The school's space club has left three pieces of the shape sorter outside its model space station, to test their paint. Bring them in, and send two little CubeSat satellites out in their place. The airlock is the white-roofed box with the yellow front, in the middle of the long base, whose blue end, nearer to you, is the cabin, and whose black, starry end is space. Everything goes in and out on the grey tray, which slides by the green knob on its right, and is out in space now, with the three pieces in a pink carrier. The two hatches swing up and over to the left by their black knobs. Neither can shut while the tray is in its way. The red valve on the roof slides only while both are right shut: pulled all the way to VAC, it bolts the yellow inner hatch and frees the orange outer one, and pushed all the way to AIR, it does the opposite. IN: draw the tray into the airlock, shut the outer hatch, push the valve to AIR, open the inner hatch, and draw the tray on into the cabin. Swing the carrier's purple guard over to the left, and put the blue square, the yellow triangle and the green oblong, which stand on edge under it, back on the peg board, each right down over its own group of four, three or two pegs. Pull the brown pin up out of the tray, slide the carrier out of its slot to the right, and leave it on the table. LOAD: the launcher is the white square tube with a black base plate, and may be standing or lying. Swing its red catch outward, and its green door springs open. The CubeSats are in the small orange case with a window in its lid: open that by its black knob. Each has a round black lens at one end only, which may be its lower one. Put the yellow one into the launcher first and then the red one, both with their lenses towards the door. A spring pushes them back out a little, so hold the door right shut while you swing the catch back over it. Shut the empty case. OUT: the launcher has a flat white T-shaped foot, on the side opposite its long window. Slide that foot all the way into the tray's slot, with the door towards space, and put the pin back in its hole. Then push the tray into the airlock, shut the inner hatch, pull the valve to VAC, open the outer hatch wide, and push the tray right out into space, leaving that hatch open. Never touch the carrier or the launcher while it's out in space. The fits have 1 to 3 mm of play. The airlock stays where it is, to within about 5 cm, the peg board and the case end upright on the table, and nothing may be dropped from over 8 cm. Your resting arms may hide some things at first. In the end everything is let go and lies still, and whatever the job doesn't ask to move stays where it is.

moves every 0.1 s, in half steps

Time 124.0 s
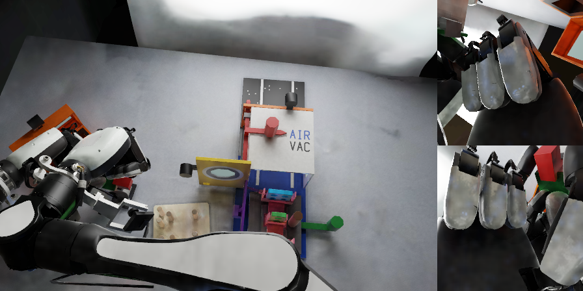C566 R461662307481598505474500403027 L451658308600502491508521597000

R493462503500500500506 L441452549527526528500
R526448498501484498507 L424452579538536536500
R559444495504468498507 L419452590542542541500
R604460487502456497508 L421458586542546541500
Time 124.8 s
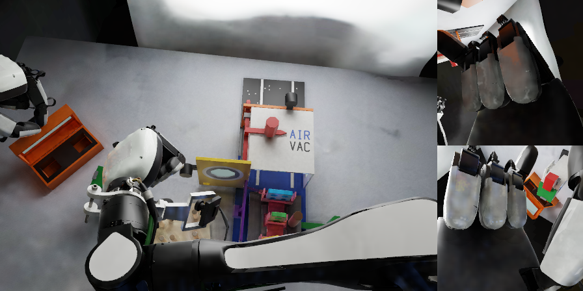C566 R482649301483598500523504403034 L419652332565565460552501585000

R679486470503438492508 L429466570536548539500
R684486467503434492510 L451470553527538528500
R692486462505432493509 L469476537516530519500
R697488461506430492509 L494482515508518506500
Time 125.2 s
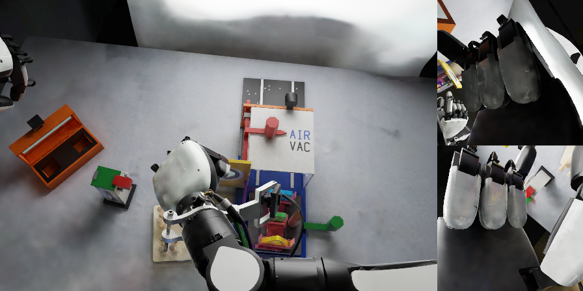C566 R501648298486599496552504415039 L408650342540583460568502573000

R703488456506426492508 L508484503504510498500
R711490452507424490508 L517482497500508493500
R718490449507422490507 L518482498500506493500
R730494443506418487506 L518482498500506493500
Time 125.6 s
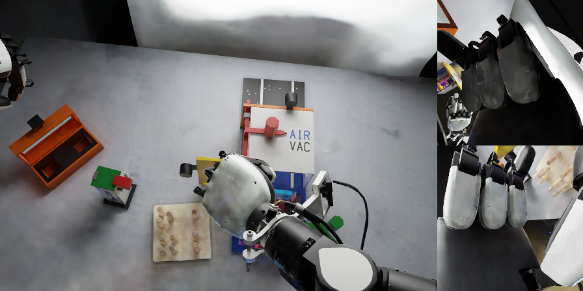C566 R518648295489599495575505434043 L407650342539583460570502572000

R737496438506416487506 L518480498500506493500
R741498436507414490505 L514484500501504496500
R746498439508414491505 L508488503
R720498446507426493505 L506492502
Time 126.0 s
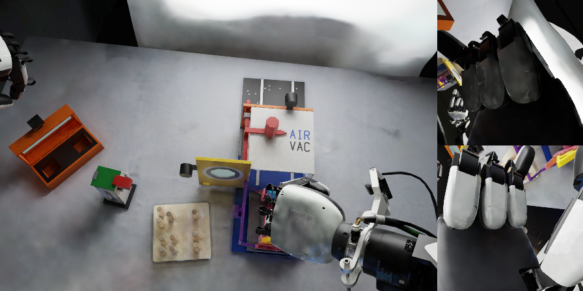C566 R536651290496600495592502462043 L409649342539583460571501571000

R691500450506436495505 L503498499
R642496460502458497500
R594494473499478497500
R548496490
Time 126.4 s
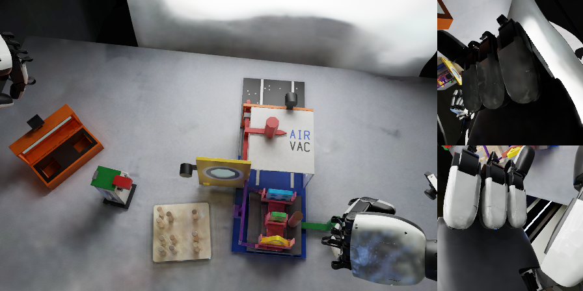C566 R560651284499600496599500488044 L409648342540583460571500570000

R516500499
hold
hold
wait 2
L509526494498500499500
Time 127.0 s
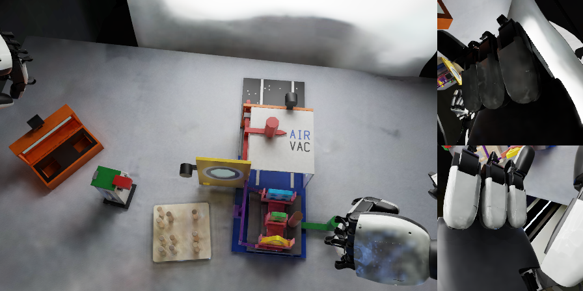C566 R560651284499600496599500488044 L409649342539582459571500570000

L515554489498500496500
L517564485
L514566483
L523532474
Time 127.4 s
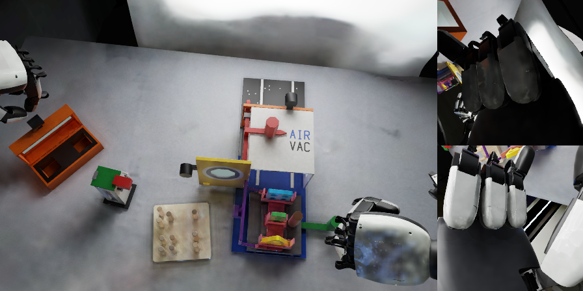C566 R560651284499600497599500488044 L412658340541582459571500570000

L532500468
L543484459
L546480459
L550490457
